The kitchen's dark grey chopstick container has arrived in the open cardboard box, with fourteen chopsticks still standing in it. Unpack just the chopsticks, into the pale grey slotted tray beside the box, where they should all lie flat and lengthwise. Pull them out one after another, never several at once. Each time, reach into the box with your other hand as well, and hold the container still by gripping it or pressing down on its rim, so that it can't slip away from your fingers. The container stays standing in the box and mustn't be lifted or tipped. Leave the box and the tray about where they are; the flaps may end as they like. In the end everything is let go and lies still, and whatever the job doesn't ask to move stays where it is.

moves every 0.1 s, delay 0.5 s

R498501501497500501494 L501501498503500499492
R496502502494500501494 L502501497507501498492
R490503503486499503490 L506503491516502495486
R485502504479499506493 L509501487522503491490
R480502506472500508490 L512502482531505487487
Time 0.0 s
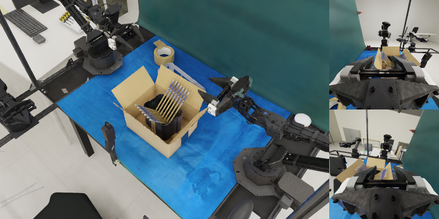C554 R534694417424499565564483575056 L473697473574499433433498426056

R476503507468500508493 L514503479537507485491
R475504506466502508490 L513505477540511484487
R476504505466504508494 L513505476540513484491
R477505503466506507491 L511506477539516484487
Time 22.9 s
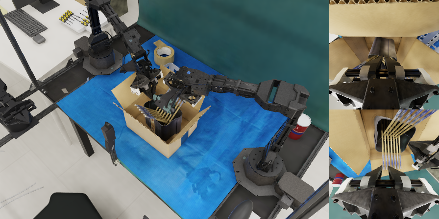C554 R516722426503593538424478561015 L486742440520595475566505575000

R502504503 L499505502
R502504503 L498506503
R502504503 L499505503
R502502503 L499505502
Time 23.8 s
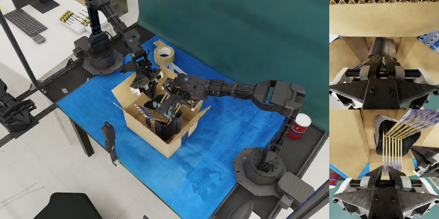C554 R516728427504592539421479557015 L486742440520595475566505575000

L499505502
R502507500500501499500 L499505502
R503513500499503499500 L499505503
R504519502 L498506503
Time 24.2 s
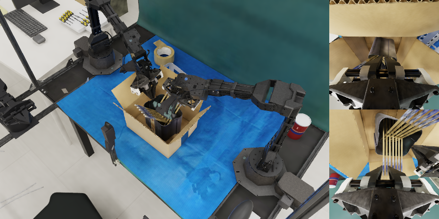C554 R516728427505592539421480558015 L486742440520595475566505575000

R504521503 L499505502
R504517503 L499505503
R502513503 L499506503
R501508502 L499505502
R500504501 L499505503
L499505502
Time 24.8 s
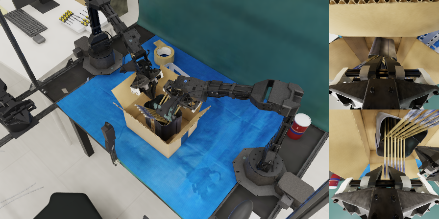C554 R517732427507592538422481559015 L486742440520595475566505575000

L499505502
L499505502
L499505502
L499505502
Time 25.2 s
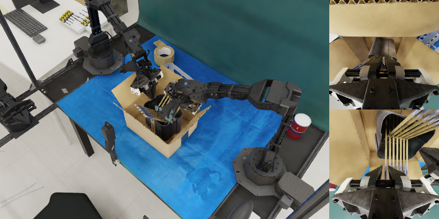C554 R518737428507592538422481559015 L486742440520595475566505575000

L499505502
L498506503
L498506503
L499505503
L499505503
L499505502
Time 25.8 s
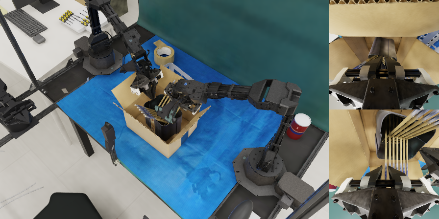C554 R518737428507592538422481560015 L486742440520595475566505575000

R501499500500500500485 L499505502
R501499500500500500485 L499505502
R500500500500500500495 L499505502
L499505502
L499505502
L498506503
R503493502 L499505502
R505487503 L499505503
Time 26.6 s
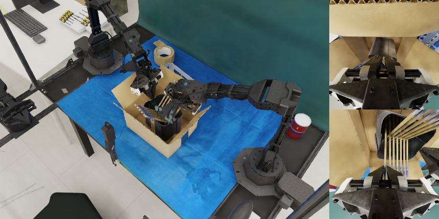C554 R518737428507592538422481560004 L486742440520595475566505575000

R510474507 L499505503
R514462511 L499505502
R517451516 L499505502
R518445516502501503496 L499505503
R520443519501504506496 L498506503
R521444521499508509496 L499505502
R523450523496515515496 L499505502
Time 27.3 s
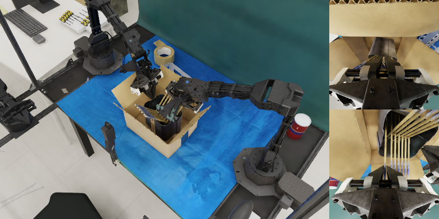C554 R521734429509592537422483560004 L486742440520595475566505575000

R524456524494521520496 L499505503
R522465523492525523496 L499505502
R519471521492526525496 L499505502
R516476519491527525496 L498506503
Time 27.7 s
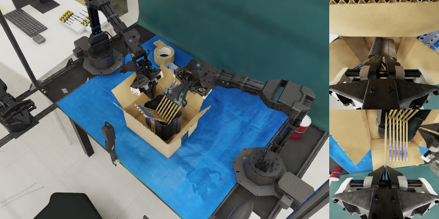C554 R527720434508593537423482561004 L486742440520595475566505575000

R514479518491527526496 L499505502
R508484519491527525496 L499505503
R504489520492528524496 L499505503
R495502523492529521496 L499505502
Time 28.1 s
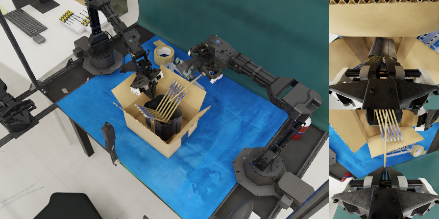C554 R537707442498596529444475579004 L486742440520595475566505575000

R489515526491530518496 L499505502
R484528527490531515496 L499505502
R483536527489531514496 L498506503
R481539527489531513496 L499505502
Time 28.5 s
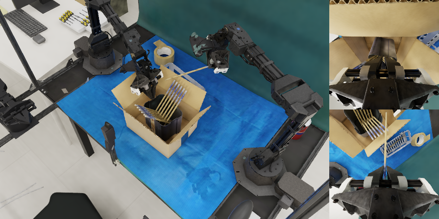C554 R544703449480596520482476595004 L486742440520595475566505575000

R482541527489531512496 L499505503
R482539526489530512496 L499505502
R482538525490529512496 L499505503
R484531521492524510496 L499505502
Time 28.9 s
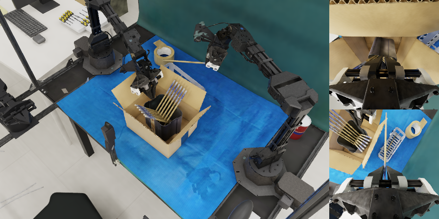C554 R542709458466592521529489595004 L486742440520595475566505575000

R487526518493519508496 L499505502
R489516512496513506496 L499505502
R492509509498508504496 L499505502
R494502505500504503496 L499505502
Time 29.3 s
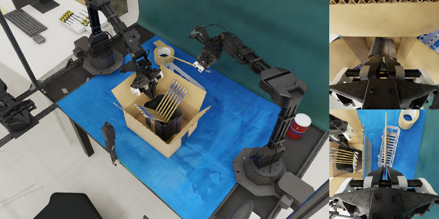C554 R537722465462590522560506580004 L486742440520595475566505575000

R495499502 L499505502
R495497501 L498506503
R495496501 L499505502
R496497500 L499505502
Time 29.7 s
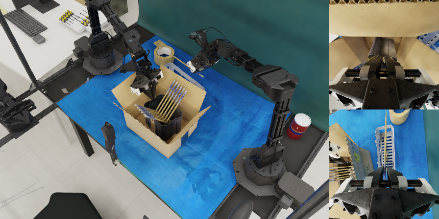C554 R533733471460589523578519560004 L486742440520595475566505575000

R496497501 L499505503
R497496501 L499505502
R498497501 L499505502
R498498501 L499505502
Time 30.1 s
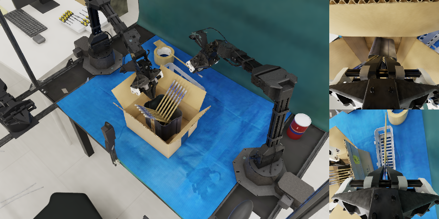C554 R532734472460588524580521557004 L486742440520595475566505575000

R498498500 L499505502
R498498500 L499505502
R498498500 L499505502
R499498500 L499505502
R499498501 L499505503
R499498500 L499505502
L499505502
L499505503
L499505502
L499505502
R500507500499500499496 L499505502
R501515499498499499496 L499505502
R501535497496498497496 L499505502
R502551495494497495496 L499505502
R501558492494498494496 L499505502
R499557491495498494496 L499505502
R498550492499498495496 L499505503
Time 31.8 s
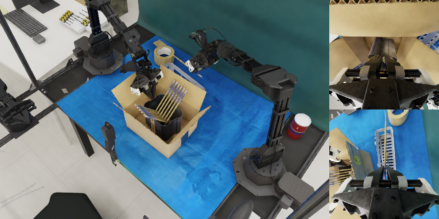C554 R532734473459588525580521557004 L486742440520595475566505575000

R498545492502498496496 L499506503
R499538493507499498496 L499505502
R501534494509499500496 L499505503
R502528494508500501496 L499505502
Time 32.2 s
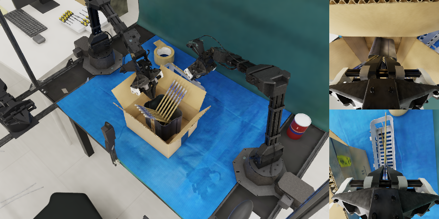C554 R531748472462590520579521557004 L486742440520595475566505575000

R502522495506500501496 L499505502
R503516495502500500514 L498506503
R503511494500500499508 L499505502
R503509494 L499505502
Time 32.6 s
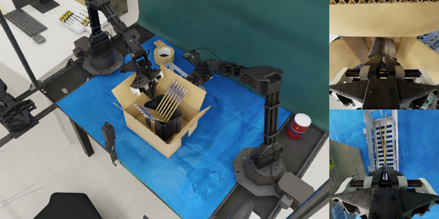C554 R530761471464590525579515560004 L486742440520595475566505575000

R503508494 L499505503
R503508494 L499505503
R503508493 L499505502
R503506495 L499505503
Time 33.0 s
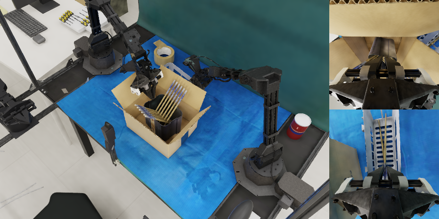C554 R529766472462587532578511561010 L486742440520595475566505575000

R502497497 L499505502
R501487500 L499505502
R503468502 L499505503
R503447507 L498506503
